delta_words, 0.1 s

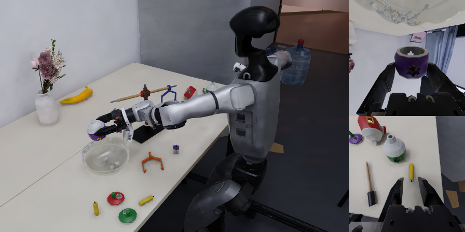R 293 675 1371, -66 69 29, 42 2 91, 31. L -252 560 826, -94 27 -21, 23 4 -97, 60. Camera 718, 0 52 85, 100 0 0

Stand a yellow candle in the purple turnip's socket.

R right 8 away 3 tipaway 1 cw 1 tipright 2 close 1 L close 15
